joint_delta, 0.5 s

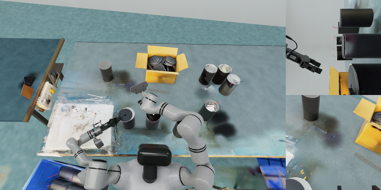R joints -41 -74 -13 -65 -49 -55 216, 454 26 274, 53 5 -85, 41 -89 20, 63. L joints -6 -114 47 68 78 99 3, 357 197 168, 55 -83 0, 0 0 -100, 15. Camera -82 45 1189, 53 0 -85, 2 -100 2

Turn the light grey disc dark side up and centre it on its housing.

R500500500500500500500501 L527533536552487477457502
